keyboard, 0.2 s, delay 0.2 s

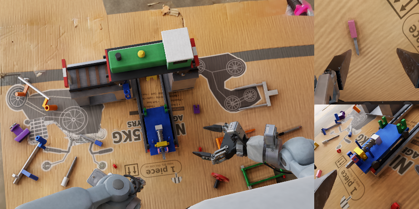R 126 1112 199, -88 42 21, 39 41 82, 101. L -67 1146 35, 11 99 3, 56 -9 82, 62. Camera 1206, 0 96 27, 100 0 0

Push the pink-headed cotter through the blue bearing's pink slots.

L> a2 f2 s5 k1 q1 l1 x1
